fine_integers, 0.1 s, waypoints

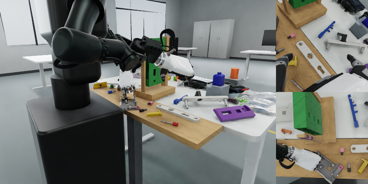R 326 -274 187, 53 47 -70, 80 -55 24, 105, tips -1 73 202, -3 198 213, -13 120 143, -34 125 145, -52 130 146. L 254 41 20, 1 0 -100, -53 -85 0, 14, tips 11 118 204, 12 154 208, 20 120 144, 41 126 145, 59 131 145. Camera -231 -769 348, 55 78 -30, 81 -58 -1
32601,-27410,18700,-23898,-14034,-11328,10499,-80,7266,20154,-349,19812,21274,-1274,12022,14334,-3385,12470,14470,-5184,13038,14608,25354,4088,2016,30178,-8653,130,1416,1064,11835,20425,1204,15353,20811,2023,11966,14396,4060,12557,14503,5851,13077,14548

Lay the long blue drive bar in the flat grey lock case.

32601,-27411,18700,-23898,-14034,-11328,10500,-81,7265,20154,-349,19813,21274,-1274,12022,14334,-3385,12470,14470,-5184,13038,14608,25518,4078,2014,30174,-8650,144,0,1064,11845,20422,1203,15322,20796,2023,11966,14396,4060,12558,14503,5851,13077,14547
